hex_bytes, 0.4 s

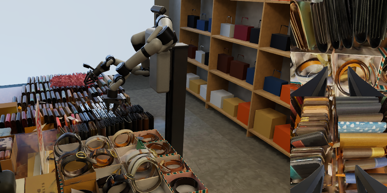R -432 645 2063, -73 64 -24, -31 0 95, 44. L -191 649 1526, -12 99 -4, 94 13 30, 29. Base. Camera 830, 0 34 94, 100 0 0

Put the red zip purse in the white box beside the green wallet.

80080080080080080080ACA75B48A47707EF7EA9DC800800800
